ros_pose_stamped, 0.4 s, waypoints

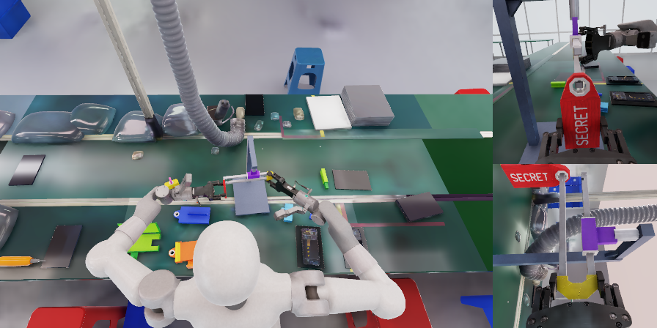R 466 -157 267, 65 76 -1, 1 1 100, 54. L 457 55 189, 9 -100 1, -100 -9 1, 49. Camera -97 -16 1244, 55 -3 -84, -4 -100 2
right_pose: {position: {x: 0.4660, y: -0.1566, z: 0.2672}, orientation: {x: 0.245, y: 0.668, z: 0.660, w: 0.241}}
right_gripper: {position: 0.0538}
left_pose: {position: {x: 0.4568, y: 0.0550, z: 0.1895}, orientation: {x: 0.521, y: -0.474, z: 0.523, w: 0.481}}
left_gripper: {position: 0.0493}

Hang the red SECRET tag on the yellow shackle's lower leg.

right_pose: {position: {x: 0.4660, y: -0.1565, z: 0.2672}, orientation: {x: 0.245, y: 0.668, z: 0.660, w: 0.240}}
right_gripper: {position: 0.0126}
left_pose: {position: {x: 0.4594, y: 0.0273, z: 0.1897}, orientation: {x: 0.521, y: -0.474, z: 0.523, w: 0.480}}
left_gripper: {position: 0.0070}
